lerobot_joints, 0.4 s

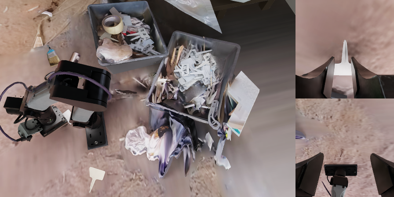R joints -12 86 110 -87 -5 -9, 277 -277 300, 45 0 -89, -2 -100 -2, 87. L joints 164 61 22 -39 -10 -46, -139 266 -6, -24 -11 -97, -50 86 2, 30. Camera 198 -13 772, 5 36 -93, 97 -22 -3
{"right_j1.pos": -11.7, "right_j2.pos": 86.2, "right_j3.pos": 109.6, "right_j4.pos": -87.0, "right_j5.pos": -5.3, "right_j6.pos": -8.8, "right_grip.pos": 100, "left_j1.pos": 163.5, "left_j2.pos": 61.3, "left_j3.pos": 21.5, "left_j4.pos": -38.9, "left_j5.pos": -9.9, "left_j6.pos": -45.6, "left_grip.pos": 35}

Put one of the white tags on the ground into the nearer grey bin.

{"right_j1.pos": -11.7, "right_j2.pos": 86.2, "right_j3.pos": 109.6, "right_j4.pos": -87.0, "right_j5.pos": -5.3, "right_j6.pos": -8.8, "right_grip.pos": 100, "left_j1.pos": 163.6, "left_j2.pos": 61.3, "left_j3.pos": 21.5, "left_j4.pos": -38.9, "left_j5.pos": -9.9, "left_j6.pos": -45.4, "left_grip.pos": 30}
